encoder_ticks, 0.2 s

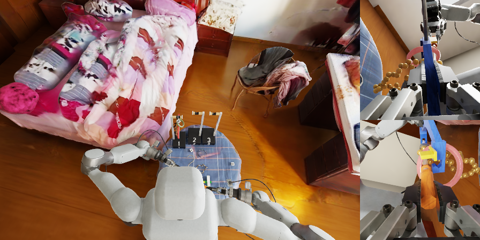R joints 26 -22 -113 118 89 -20 -61, 163 -159 260, 19 97 -14, 26 -19 -95, 17. L joints -15 -42 88 -90 -98 28 69, 276 3 255, -49 -87 -9, -36 11 93, 10. Camera -100 -13 1442, 53 2 -84, 2 -100 -1
2349,1803,759,3391,3058,1825,1359,17,1880,1570,3045,1025,938,2370,2837,10

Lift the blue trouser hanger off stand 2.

2349,1803,759,3391,3058,1825,1359,0,1880,1575,3047,1014,938,2368,2824,0
